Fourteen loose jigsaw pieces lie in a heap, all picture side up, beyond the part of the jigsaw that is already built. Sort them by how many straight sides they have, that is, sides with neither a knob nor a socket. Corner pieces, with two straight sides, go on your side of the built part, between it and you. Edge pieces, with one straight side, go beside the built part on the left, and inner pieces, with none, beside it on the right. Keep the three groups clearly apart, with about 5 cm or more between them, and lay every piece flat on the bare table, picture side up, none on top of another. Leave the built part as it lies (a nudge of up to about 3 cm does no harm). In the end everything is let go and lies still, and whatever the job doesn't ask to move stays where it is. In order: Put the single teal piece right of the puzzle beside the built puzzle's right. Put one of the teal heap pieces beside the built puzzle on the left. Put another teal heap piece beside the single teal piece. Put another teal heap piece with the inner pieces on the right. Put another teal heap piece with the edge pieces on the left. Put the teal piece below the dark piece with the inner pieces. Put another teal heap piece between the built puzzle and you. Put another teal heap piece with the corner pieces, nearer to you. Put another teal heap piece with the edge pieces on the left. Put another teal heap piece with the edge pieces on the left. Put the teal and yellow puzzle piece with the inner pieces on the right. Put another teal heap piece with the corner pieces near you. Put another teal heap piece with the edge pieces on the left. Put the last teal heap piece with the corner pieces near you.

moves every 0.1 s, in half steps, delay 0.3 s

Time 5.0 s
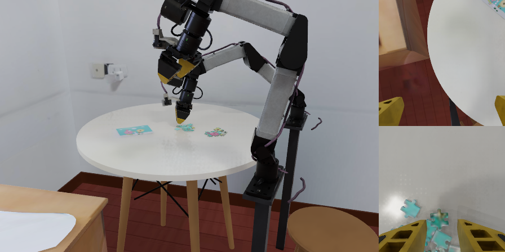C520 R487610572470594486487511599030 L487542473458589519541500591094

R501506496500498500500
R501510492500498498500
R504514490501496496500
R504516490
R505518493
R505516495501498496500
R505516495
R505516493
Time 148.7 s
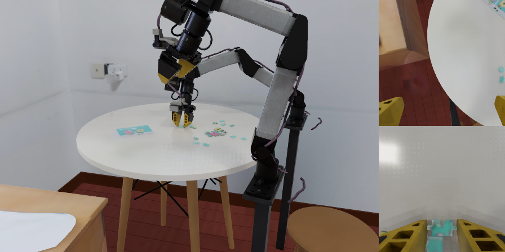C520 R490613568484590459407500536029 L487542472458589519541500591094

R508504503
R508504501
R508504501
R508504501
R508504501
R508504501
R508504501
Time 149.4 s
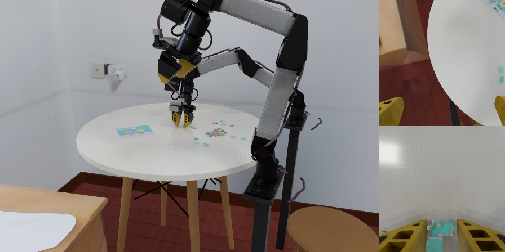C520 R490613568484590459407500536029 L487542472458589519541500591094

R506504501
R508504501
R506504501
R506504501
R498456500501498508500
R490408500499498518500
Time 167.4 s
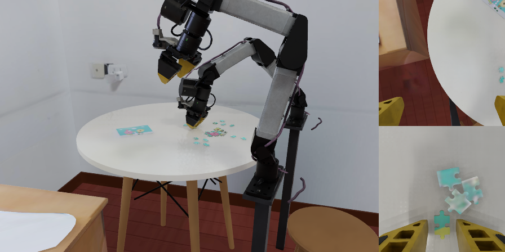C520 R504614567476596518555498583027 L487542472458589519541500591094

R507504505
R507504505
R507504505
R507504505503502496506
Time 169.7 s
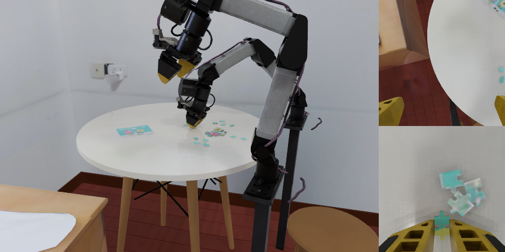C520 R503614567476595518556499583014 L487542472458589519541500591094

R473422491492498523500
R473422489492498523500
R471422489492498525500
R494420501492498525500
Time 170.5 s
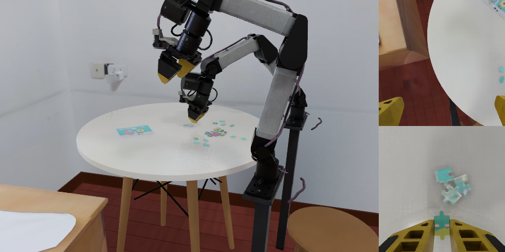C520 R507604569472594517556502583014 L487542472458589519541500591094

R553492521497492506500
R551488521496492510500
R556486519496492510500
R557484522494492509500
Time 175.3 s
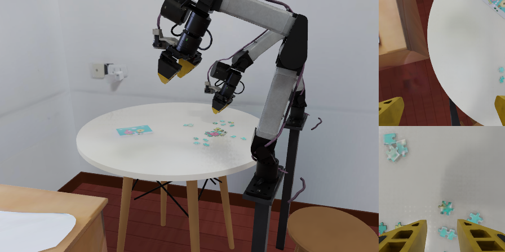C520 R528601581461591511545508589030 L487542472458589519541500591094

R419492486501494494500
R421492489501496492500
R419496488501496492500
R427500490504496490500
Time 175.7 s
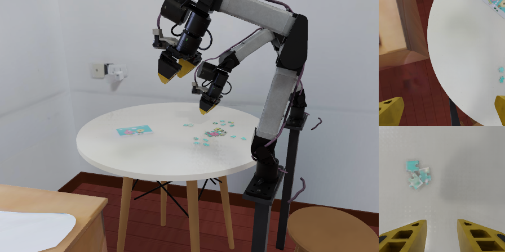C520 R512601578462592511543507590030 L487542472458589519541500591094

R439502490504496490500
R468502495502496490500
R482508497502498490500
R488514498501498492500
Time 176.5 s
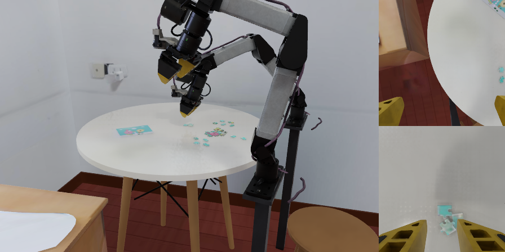C520 R495604575466593511541504591030 L487542472458589519541500591094

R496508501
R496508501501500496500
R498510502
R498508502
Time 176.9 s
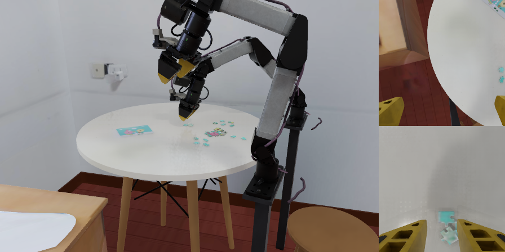C520 R494607575468594511540502592030 L487542472458589519541500591094

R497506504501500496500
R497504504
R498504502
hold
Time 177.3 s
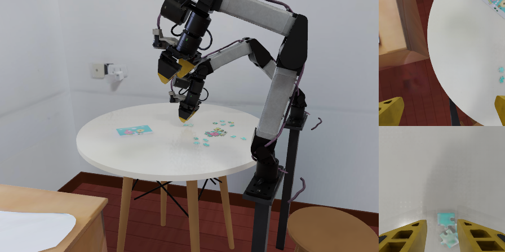C520 R494609575470595512540502592030 L487542472458589519541500591094

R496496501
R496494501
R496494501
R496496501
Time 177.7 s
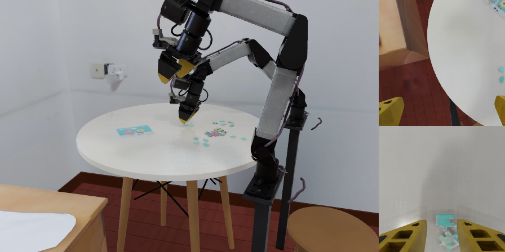C520 R494610575471595512540501592030 L487542472458589519541500591094

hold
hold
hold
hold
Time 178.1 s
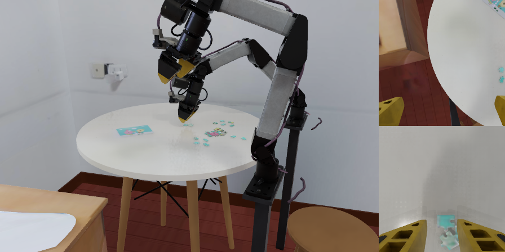C520 R493609575470595512540501592030 L487542472458589519541500591094

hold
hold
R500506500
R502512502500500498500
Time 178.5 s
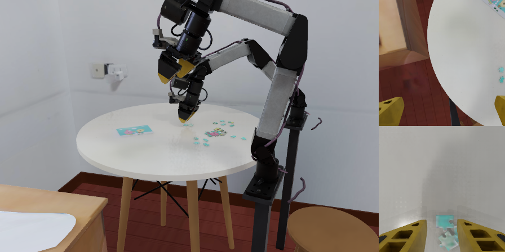C520 R494610575471595512540501592030 L487542472458589519541500591094

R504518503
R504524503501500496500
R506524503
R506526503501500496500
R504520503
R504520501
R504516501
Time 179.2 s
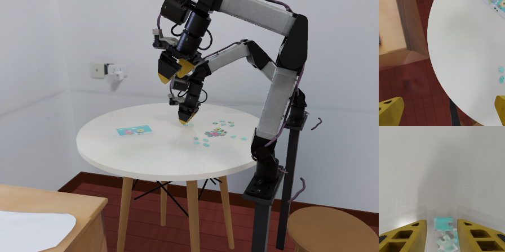C520 R494612575473595512540500592030 L487542472458589519541500591094

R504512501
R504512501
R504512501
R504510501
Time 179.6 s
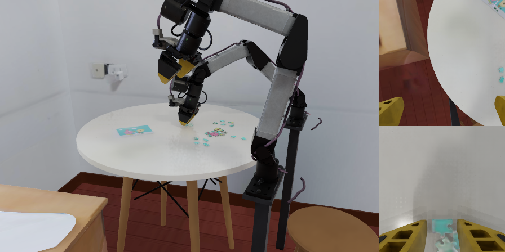C520 R494613575474596512540499592030 L487542472458589519541500591094

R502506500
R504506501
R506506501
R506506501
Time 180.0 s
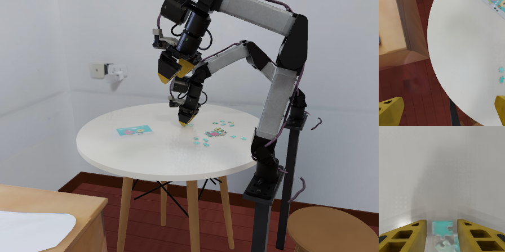C520 R494614575473596512540499592030 L487542472458589519541500591094

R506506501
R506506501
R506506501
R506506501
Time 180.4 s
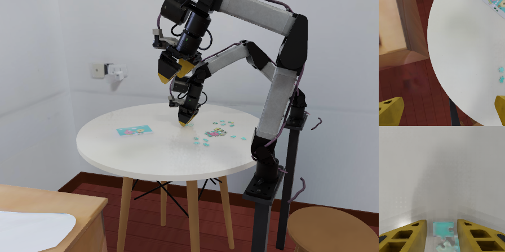C520 R494614575473595512540500592030 L487542472458589519541500591094

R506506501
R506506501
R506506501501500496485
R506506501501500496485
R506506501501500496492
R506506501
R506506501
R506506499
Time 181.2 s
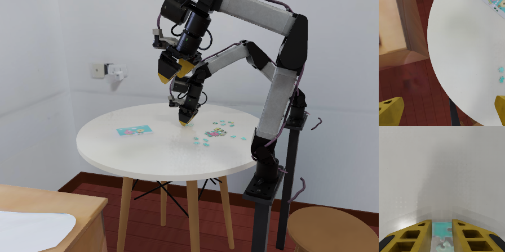C520 R494614576472595512540500592019 L487542472458589519541500591094

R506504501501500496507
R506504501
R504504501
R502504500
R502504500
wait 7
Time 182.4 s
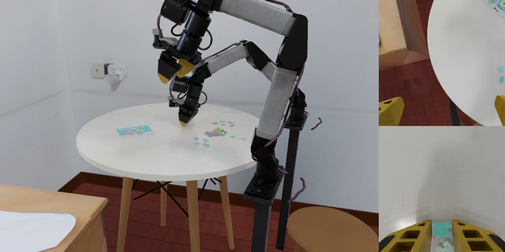C520 R494614576473595512540499592019 L487542472458589519541500591094

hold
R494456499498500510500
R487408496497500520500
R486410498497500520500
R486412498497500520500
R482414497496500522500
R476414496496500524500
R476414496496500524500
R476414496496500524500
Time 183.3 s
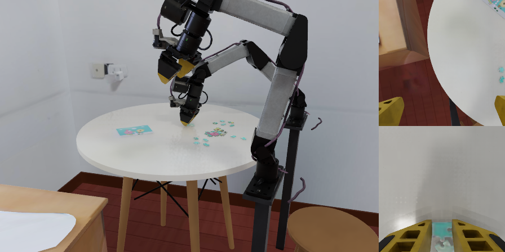C520 R496614576476596513540498592019 L487542472458589519541500591094

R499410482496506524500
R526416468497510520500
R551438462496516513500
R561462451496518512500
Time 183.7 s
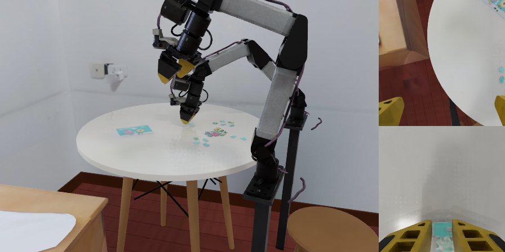C520 R496610576473596512540500592019 L487542472458589519541500591094

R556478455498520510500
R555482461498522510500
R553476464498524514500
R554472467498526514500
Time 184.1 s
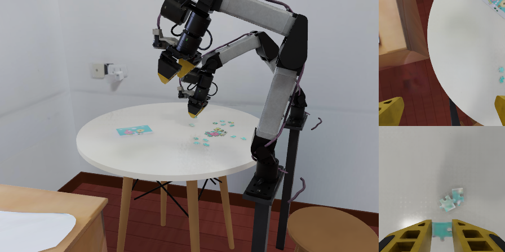C520 R508603569473596512544501590019 L487542472458589519541500591094

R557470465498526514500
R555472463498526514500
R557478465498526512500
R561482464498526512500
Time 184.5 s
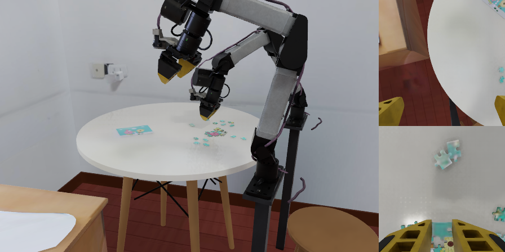C520 R520603564475596513551501586019 L487542472458589519541500591094

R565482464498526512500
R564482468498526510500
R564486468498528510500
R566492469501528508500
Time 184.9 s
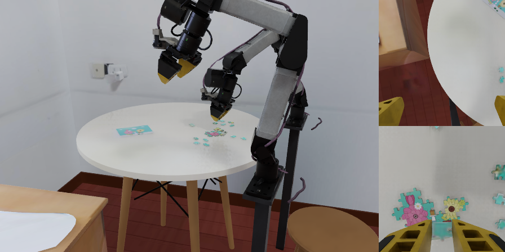C520 R532602557475596515558502582019 L487542472458589519541500591094

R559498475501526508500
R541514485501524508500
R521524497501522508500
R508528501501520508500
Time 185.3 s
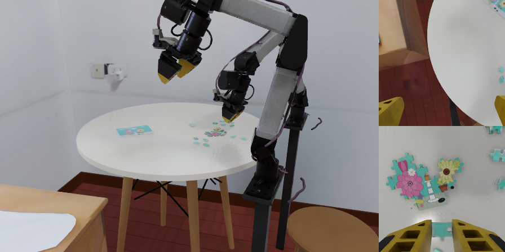C520 R541602551475596515563504577019 L487542472458589519541500591094

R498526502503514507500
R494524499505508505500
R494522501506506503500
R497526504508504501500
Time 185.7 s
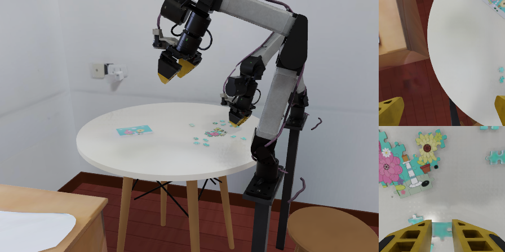C520 R548606550478596517570503572019 L487542472458589519541500591094

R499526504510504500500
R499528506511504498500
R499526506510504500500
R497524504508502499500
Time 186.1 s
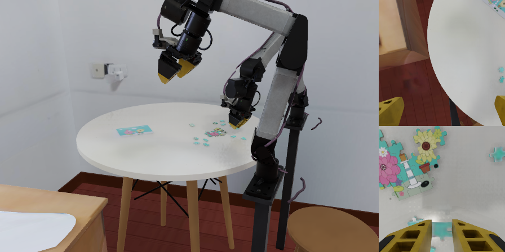C520 R548608550478596517571503571019 L487542472458589519541500591094

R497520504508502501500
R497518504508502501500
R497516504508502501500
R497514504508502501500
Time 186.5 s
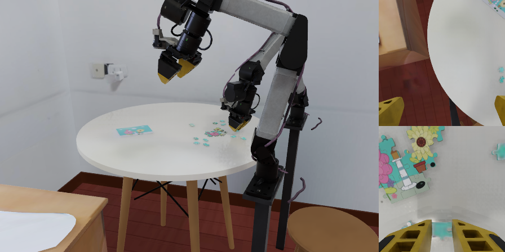C520 R548611550480596519571501570019 L487542472458589519541500591094

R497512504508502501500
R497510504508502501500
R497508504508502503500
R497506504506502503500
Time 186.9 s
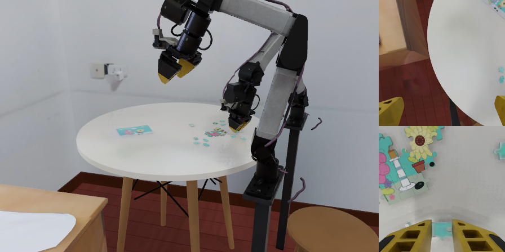C520 R548612550481596519571500570019 L487542472458589519541500591094

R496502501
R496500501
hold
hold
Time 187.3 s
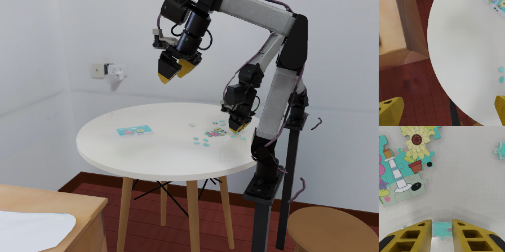C520 R548613551480595522571499570019 L487542472458589519541500591094

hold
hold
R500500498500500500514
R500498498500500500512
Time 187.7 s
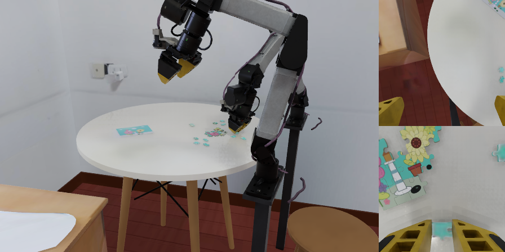C520 R548613551480595523572499570019 L487542472458589519541500591094

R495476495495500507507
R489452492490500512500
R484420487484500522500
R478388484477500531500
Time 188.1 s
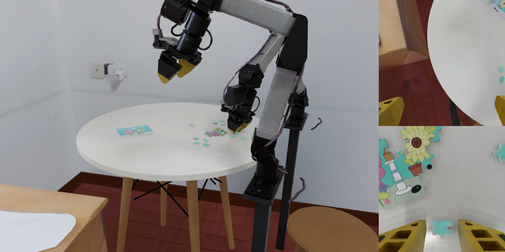C520 R548613551480595523572499570031 L487542472458589519541500591094

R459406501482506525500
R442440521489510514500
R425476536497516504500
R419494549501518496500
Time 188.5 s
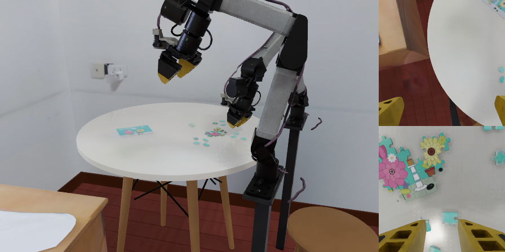C520 R545602549469594515571512569031 L487542472458589519541500591094

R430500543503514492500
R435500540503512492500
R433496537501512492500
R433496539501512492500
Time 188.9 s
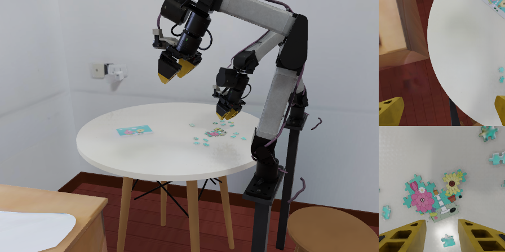C520 R533600554469593517578515561031 L487542472458589519541500591094

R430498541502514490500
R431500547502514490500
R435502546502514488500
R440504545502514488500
